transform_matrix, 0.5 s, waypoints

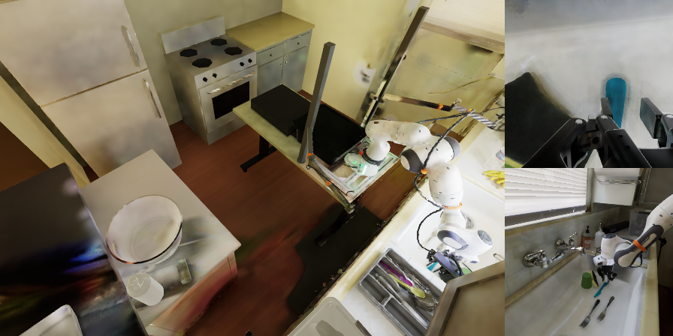R 592 -240 39, -1 -13 -99, -100 9 0, 36. Camera 283 -1214 1348, -49 39 -78, 63 78 0
matrix: -0.085 -0.996 -0.012 0.592 -0.987 0.086 -0.135 -0.240 0.135 0.001 -0.991 0.039; gripper: 0.036

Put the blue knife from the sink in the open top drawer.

matrix: -0.090 -0.996 -0.015 0.598 -0.986 0.091 -0.138 -0.243 0.138 0.002 -0.990 0.011; gripper: 0.035
